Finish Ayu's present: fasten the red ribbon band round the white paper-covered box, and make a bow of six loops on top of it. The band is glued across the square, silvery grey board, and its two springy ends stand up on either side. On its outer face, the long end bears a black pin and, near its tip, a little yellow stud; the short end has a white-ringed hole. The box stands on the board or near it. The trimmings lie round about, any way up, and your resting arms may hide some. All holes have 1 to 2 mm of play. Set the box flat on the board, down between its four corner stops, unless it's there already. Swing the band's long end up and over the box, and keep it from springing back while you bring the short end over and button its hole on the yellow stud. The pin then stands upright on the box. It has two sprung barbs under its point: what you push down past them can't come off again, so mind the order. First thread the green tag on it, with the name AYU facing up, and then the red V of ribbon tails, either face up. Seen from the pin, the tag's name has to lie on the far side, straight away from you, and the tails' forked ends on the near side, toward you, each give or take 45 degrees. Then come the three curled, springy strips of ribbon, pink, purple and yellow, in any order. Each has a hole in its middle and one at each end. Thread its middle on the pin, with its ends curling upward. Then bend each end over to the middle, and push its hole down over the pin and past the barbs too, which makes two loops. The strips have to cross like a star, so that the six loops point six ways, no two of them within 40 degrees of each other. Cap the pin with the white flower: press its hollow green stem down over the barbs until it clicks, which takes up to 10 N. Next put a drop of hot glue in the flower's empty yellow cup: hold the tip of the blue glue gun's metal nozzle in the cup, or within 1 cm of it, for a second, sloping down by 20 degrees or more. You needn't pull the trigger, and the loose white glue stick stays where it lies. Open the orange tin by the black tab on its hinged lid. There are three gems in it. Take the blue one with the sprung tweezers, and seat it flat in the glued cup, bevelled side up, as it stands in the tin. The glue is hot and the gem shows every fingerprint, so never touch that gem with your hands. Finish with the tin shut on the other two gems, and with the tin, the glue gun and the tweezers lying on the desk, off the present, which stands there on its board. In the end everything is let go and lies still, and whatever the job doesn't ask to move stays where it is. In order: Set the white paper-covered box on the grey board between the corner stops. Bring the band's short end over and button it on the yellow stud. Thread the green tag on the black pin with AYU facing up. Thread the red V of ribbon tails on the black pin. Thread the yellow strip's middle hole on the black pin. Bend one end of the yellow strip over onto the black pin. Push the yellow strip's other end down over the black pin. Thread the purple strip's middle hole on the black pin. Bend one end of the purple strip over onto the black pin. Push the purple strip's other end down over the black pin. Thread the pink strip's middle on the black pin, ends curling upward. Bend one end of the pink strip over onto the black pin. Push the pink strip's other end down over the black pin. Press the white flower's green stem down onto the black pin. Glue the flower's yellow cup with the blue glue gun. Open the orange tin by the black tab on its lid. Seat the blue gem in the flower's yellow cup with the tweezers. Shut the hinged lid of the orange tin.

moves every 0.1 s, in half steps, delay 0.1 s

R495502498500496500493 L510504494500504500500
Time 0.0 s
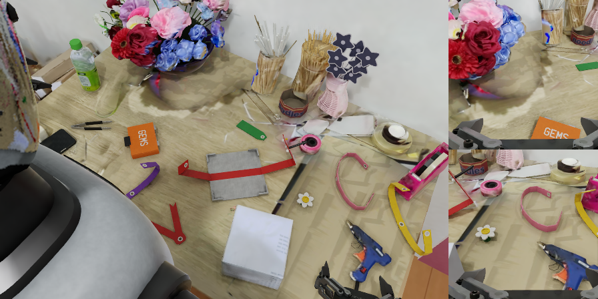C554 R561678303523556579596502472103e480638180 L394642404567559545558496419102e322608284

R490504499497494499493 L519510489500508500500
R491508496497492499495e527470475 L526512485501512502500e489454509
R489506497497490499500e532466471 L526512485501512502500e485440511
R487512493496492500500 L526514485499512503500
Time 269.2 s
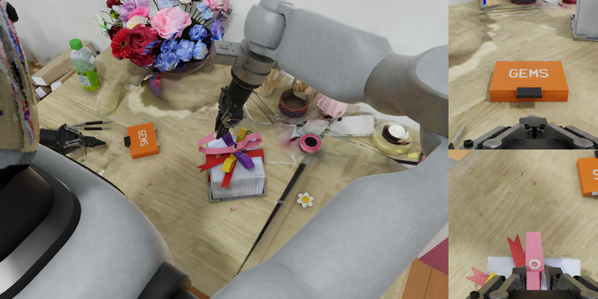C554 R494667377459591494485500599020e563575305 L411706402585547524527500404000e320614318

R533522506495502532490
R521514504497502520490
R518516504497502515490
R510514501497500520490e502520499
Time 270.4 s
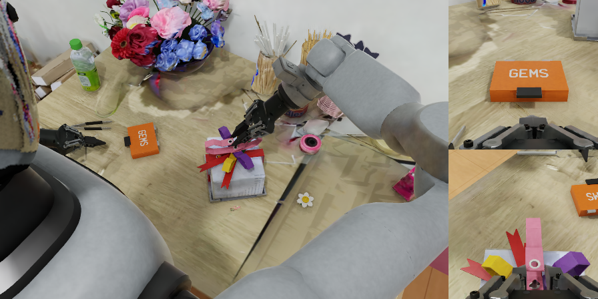C554 R501674378432573490486500599020e567591302 L411706402585547524527500404000e320614318

R507508501
R507504501
hold
hold
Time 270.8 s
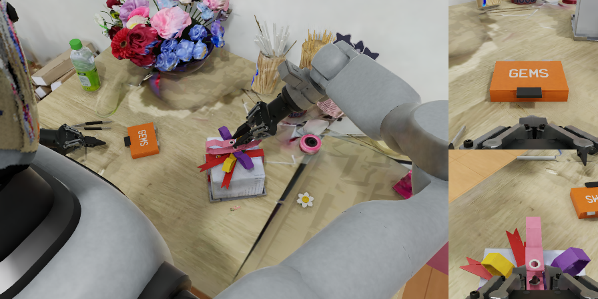C554 R502675378430571490486500599020e567591303 L411706402585547524527500404000e320614318

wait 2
R504500500
R510502501
R510502501
R510502501
R511502503e495488507
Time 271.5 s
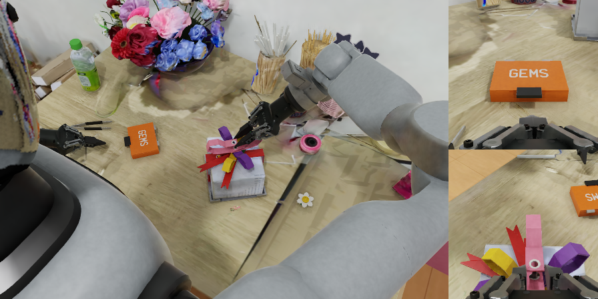C554 R504676378430571490486500599019e566590303 L411706402585547524527500404000e320614318

R511502503e495484507
R510502501
R504500502
R501504502
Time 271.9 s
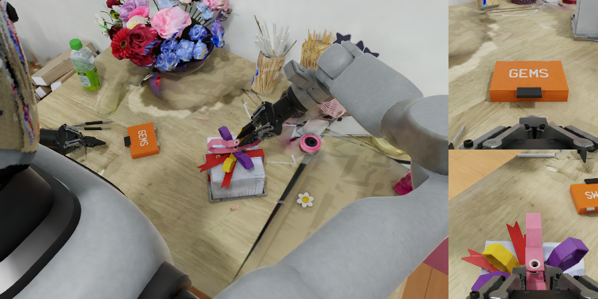C554 R505676379430571490486500599019e566589304 L411706402585547524527500404000e320614318

R500506500
R500510500
R501512502
R501512502
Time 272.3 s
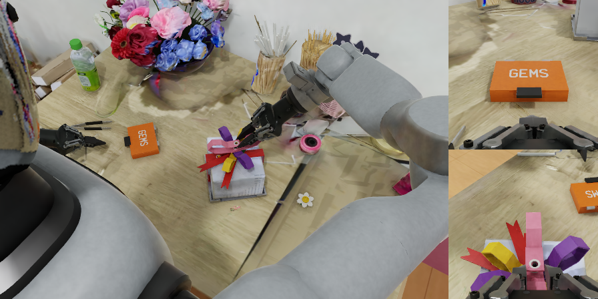C554 R505677379430571490486500599019e566590305 L411706402585547524527500404000e320614318

R500512500
R500510500e496490505
R500510500e495490507
R503512501
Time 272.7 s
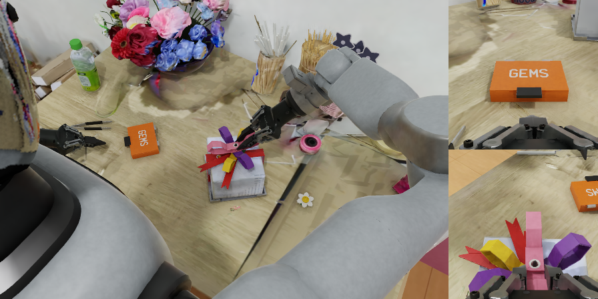C554 R505679379430570490486500599019e565590305 L411706402585547524527500404000e320614318

R500514500
R500516500
R500516500
R499516498
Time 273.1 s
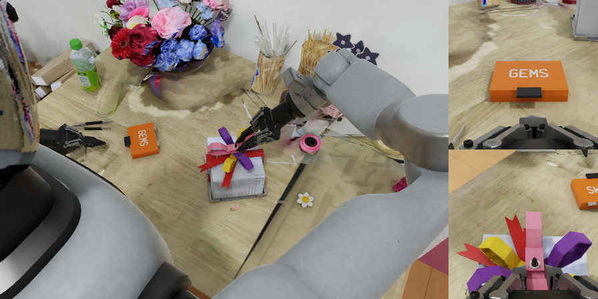C554 R505681379430571490486500599019e564590306 L411706402585547524527500404000e320614318

R499512498
R499510498
R499508498
R499508498
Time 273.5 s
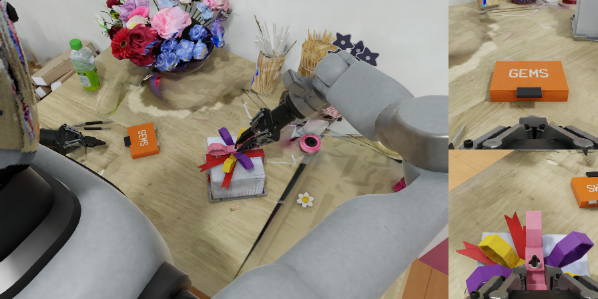C554 R505682379430571490486500599019e564591306 L411706402585547524527500404000e320614318

R499508498
R499506498
R499506498
R499506498
R499506498499500498514
R499506498499500498509
R499506498499500498506
hold
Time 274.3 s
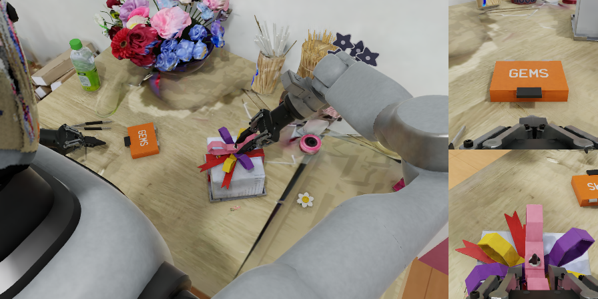C554 R504683379430571490486500599028e564591306 L411706402585547524527500404000e320614318

hold
hold
R510484501
R523468503
R537442509
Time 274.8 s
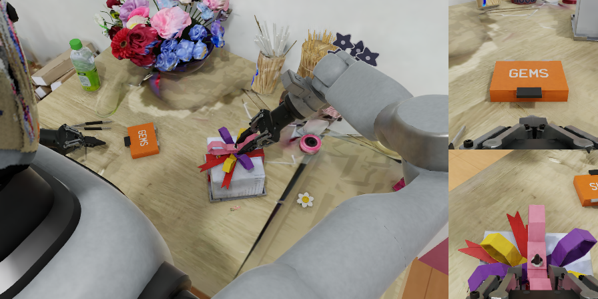C554 R506681378431571488485501599028e565589306 L411706402585547524527500404000e320614318

R545424514
R552422507503506498500
R556428498505508497500
R558462476507510492500
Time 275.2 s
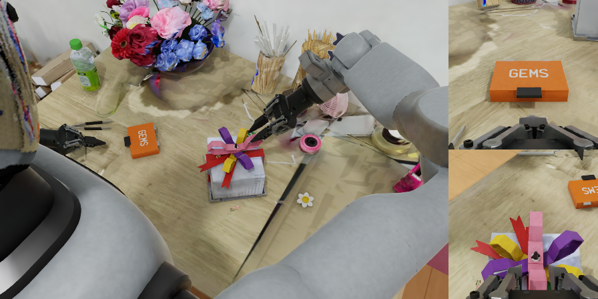C554 R516667378431572491488500599028e568582300 L411706402585547524527500404000e320614318

R554490462508514486500
R550506451506516485500
R545520458497514486500
R543536466490512487500
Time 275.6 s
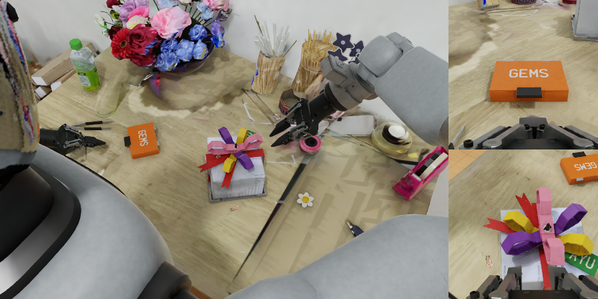C554 R527668371439579501499498600028e574576289 L411706402585547524527500404000e320614318

R546546472489514485500
R531528482495510491500
R529526482495508491500
R538538478495512487500
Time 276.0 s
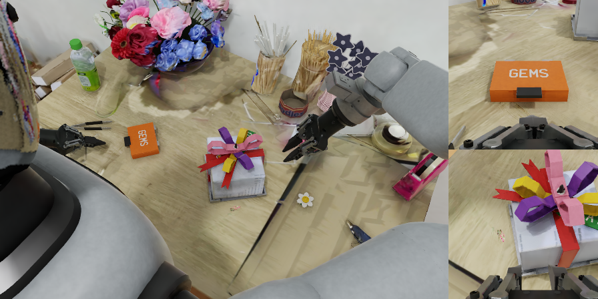C554 R534676367446584500506504600028e576576285 L411706402585547524527500404000e320614318

R547548473492516486500
R529530482495510491500
R530530483500510491517
R538542478503514489517
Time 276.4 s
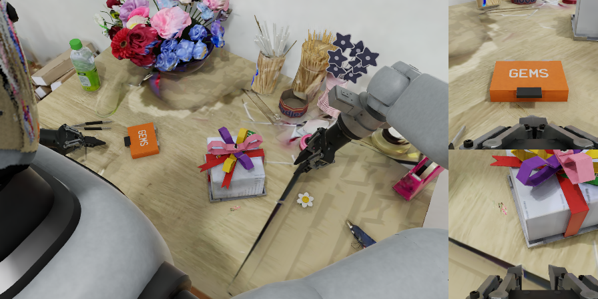C554 R541683363453588502515506599030e577576282 L411706402585547524527500404000e320614318

R543546471500514488513
R527530478501510493500
R519524485502508495515
R522524485501508493515
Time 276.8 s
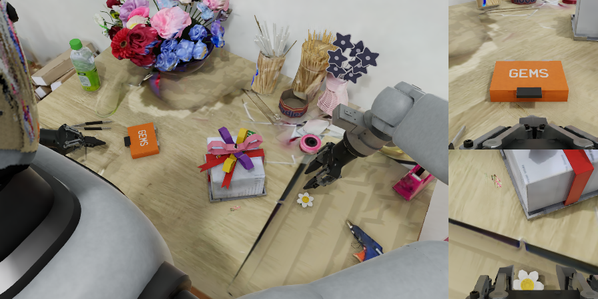C554 R549692359461592507524503597048e579577277 L411706402585547524527500404000e320614318

R522524485501508493510
R516518488502506495500e508512482
R513516490
R507510496502504499500
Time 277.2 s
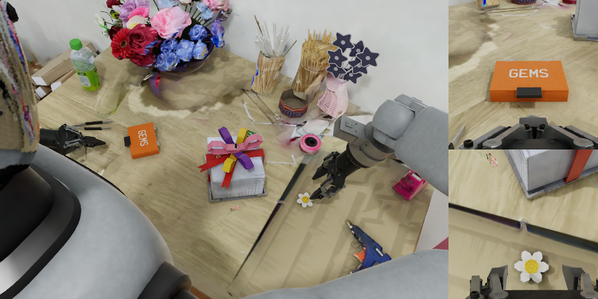C554 R552697356465593508528502596058e580578274 L411706402585547524527500404000e320614318

R509506500
R508504498501504497500
R508506498
R507508496502504499500
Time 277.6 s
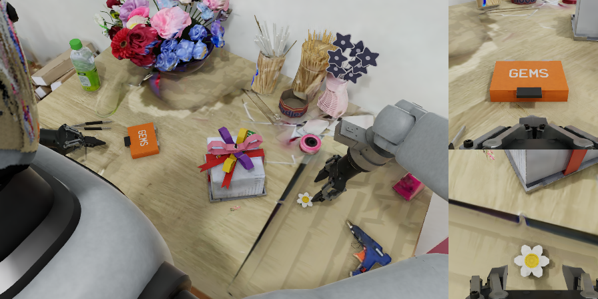C554 R554698356467594510530501595058e581579273 L411706402585547524527500404000e320614318

R509508495
R506504494
hold
hold
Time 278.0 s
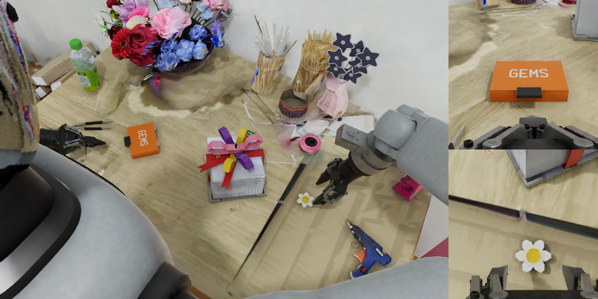C554 R555699355467594511532500595058e581579272 L411706402585547524527500404000e320614318

hold
R493516504
R487532505
R483536503
R489528504
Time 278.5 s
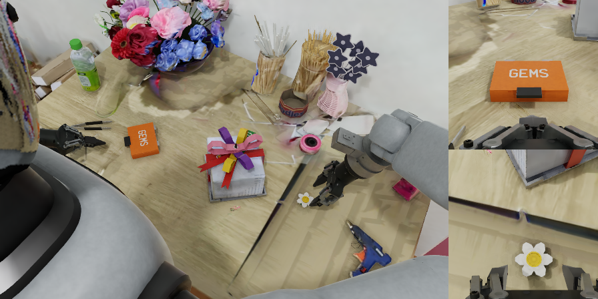C554 R553703355467594511532500595058e581581274 L411706402585547524527500404000e320614318

R495516503
R498512504
R498514504
R496514505
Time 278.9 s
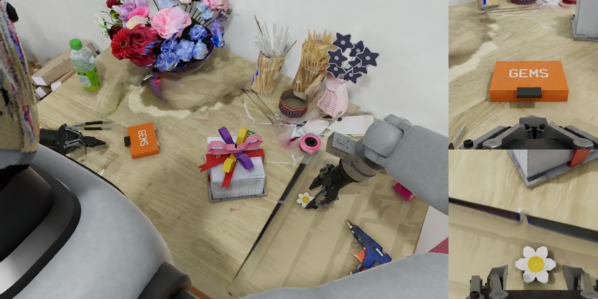C554 R552707355467594511532500595058e580583275 L411706402585547524527500404000e320614318

R497512502
R499508503
R499508503
R498510504
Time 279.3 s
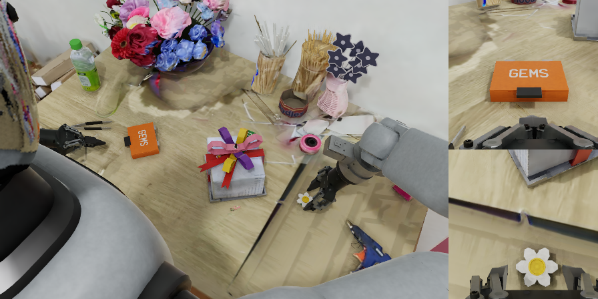C554 R551709356467594511532500595058e580584276 L411706402585547524527500404000e320614318

R496512505
R498508504
hold
hold
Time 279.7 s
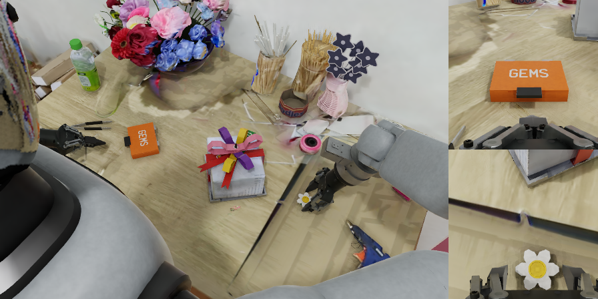C554 R550711356467594511532500595058e580585277 L411706402585547524527500404000e320614318

R502498503499500498477
R501498502499500498477
R500498500500500500483e502508495
R500500500500500500490e503508494
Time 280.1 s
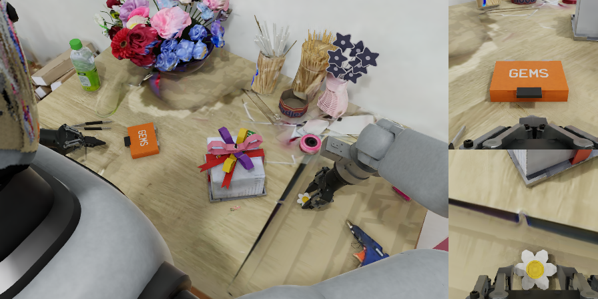C554 R550711356468594511531500595045e580585278 L411706402585547524527500404000e320614318

R500500500500500500490
R500498500500500500490
hold
hold
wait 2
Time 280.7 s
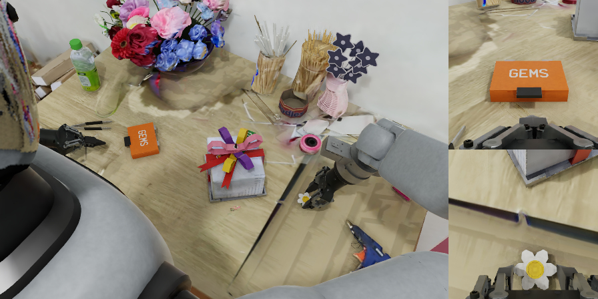C554 R551711356468594511531500595045e580585276 L411706402585547524527500404000e320614318

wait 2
R498474501
R498448501
R485420518497494499490
R470410528493490499490
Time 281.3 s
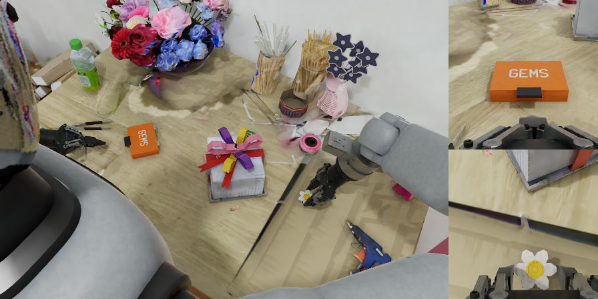C554 R550702356467594508531503595045e580582277 L411706402585547524527500404000e320614318

R458404544493486499490e484470537
R461406545492486498490e481474540
R458408547497486499490
R453410547501484502490
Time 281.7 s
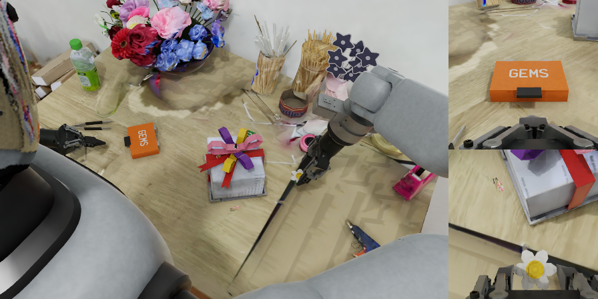C554 R542686362467594499522508597045e577576282 L411706402585547524527500404000e320614318

R449414545505480504490
R444418548510478506490
R442420544510480506490
R440420543510480506490
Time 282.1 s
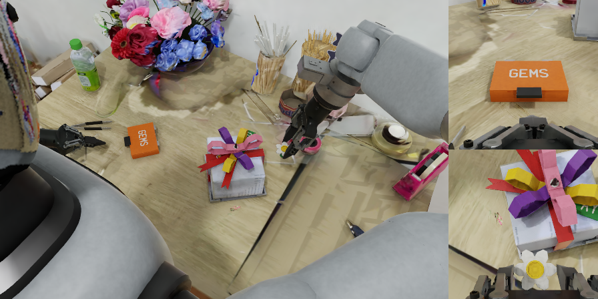C554 R529667371464593498506505600045e572570290 L411706402585547524527500404000e320614318

R438448540508478502490
R440478536505478497490
R447494528504482495490
R469496518503490498490
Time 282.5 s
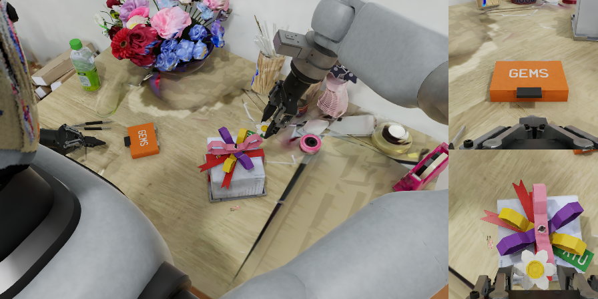C554 R517661377464593496492501600045e568567296 L411706402585547524527500404000e320614318

R481508511502492499490
R484518512501494497490
R479520512501494497490
R489514509
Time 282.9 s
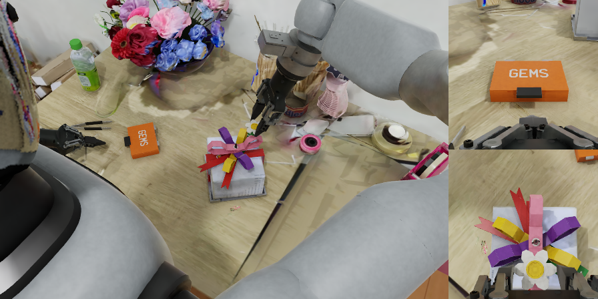C554 R514662379466594495487500599045e565567300 L411706402585547524527500404000e320614318

R496514505e490492510
R501516502e491492508
R503516501
R501514502
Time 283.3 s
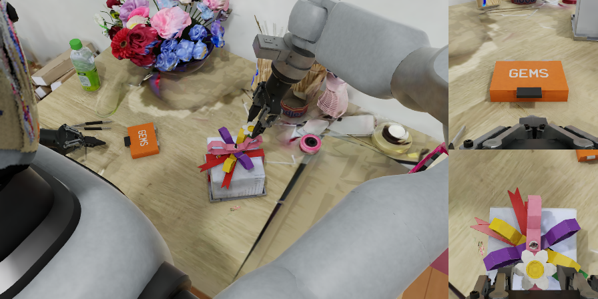C554 R513665379466594495487500599045e564567302 L411706402585547524527500404000e320614318

R501514502
R503516501
R501512502
R501508502
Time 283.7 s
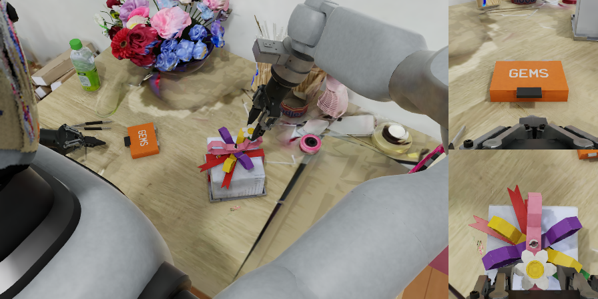C554 R513667379466594495487500599045e564568303 L411706402585547524527500404000e320614318

R501504502
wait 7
R496500500
R490502499
R487502498
R484504495
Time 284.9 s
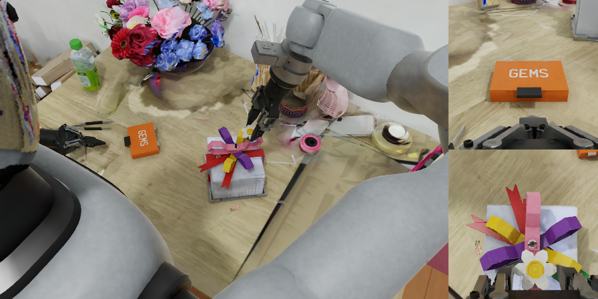C554 R512669380466594495487500599045e563568303 L411706402585547524527500404000e320614318

R484502495
R484502495
R485502497
R482502496
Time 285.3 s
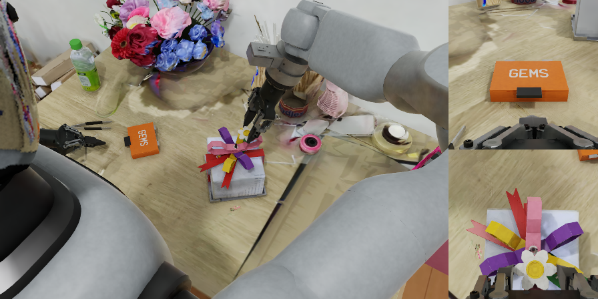C554 R510669379467594495487500599045e563568304 L411706402585547524527500404000e320614318

R482500496
R482500496
R483500498
R482502496
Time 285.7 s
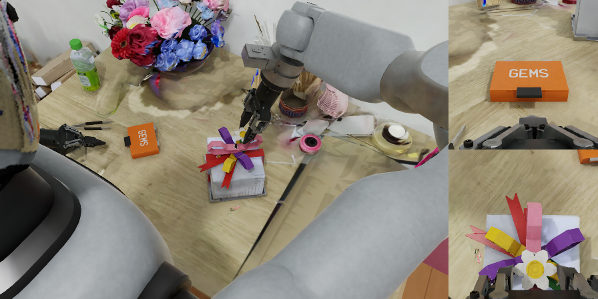C554 R507670379467594495487500599045e562568304 L411706402585547524527500404000e320614318

R482500496
R482500496
R480500497
R487500498
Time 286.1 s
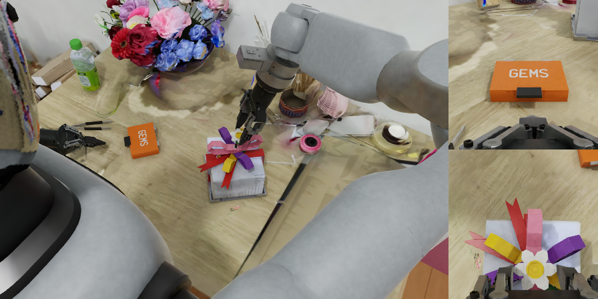C554 R505670379467594495487500599045e562568305 L411706402585547524527500404000e320614318

R492498498
R495502498
R495504498
R495508498
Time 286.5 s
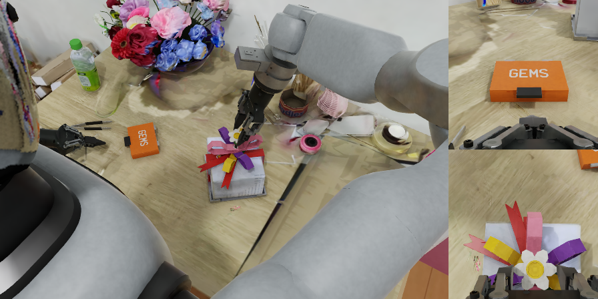C554 R504671379466594495487500599045e562568305 L411706402585547524527500404000e320614318

R497508499
R499510498
R499512498e505520502
R499514498e505522502
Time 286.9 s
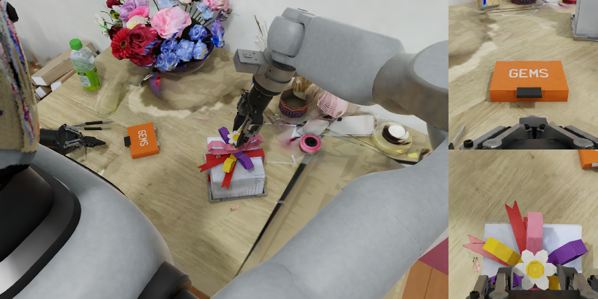C554 R504673378467594495486500599045e562570305 L411706402585547524527500404000e320614318

R497510499
R500508500
R500510500
R500512500
